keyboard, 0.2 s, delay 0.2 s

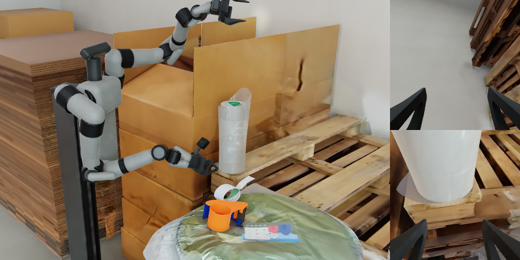R 71 820 1791, 76 42 50, 55 0 -83, 59. L 191 176 1820, 91 8 -40, -17 96 -20, 68. Camera 874, 0 34 94, 100 0 0

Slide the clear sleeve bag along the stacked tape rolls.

R> d13 f5 w13 q1 L> x4
